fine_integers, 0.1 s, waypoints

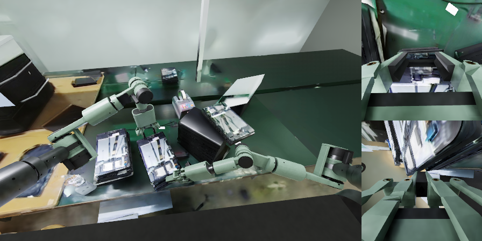R 349 22 144, 7 87 -50, -5 -49 -87, 0. L 606 122 154, 2 1 -100, 36 -93 0, 51. Base. Head -6 48. Camera 105 -4 810, 66 -7 -75, -10 -99 0
34939,2225,14390,-20871,979,-388,0,60553,12227,15416,-30821,-5673,-378,5059,0,0,0,-1047,8349

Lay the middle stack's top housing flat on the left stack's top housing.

35057,2614,15232,-20661,1120,-669,42,60583,12459,16230,-30857,-5612,-210,5144,-19,-39,-5,-1043,8314
